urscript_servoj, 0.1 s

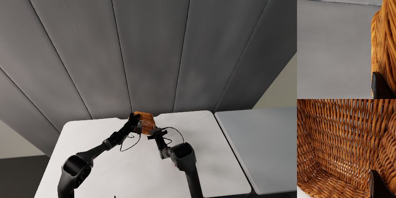R joints 21 129 -55 12 -60 -12, 510 -134 130, 97 21 -15, 22 -97 11, 15. L joints -32 115 -82 6 -23 82, 516 -28 264, 81 -56 -19, -21 3 -98, 15. Camera -62 -65 1009, 70 -4 -71, -6 -100 -1
servoj([0.3610, 2.2526, -0.9540, 0.2114, -1.0439, -0.2090]) # right
rq_move(216) # right
servoj([-0.5542, 2.0124, -1.4282, 0.1088, -0.3959, 1.4357]) # left
rq_move(216) # left

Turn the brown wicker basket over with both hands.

servoj([0.3568, 2.2403, -0.9503, 0.2139, -1.0373, -0.2118]) # right
rq_move(222) # right
servoj([-0.5577, 2.0071, -1.4223, 0.1268, -0.3932, 1.4295]) # left
rq_move(255) # left
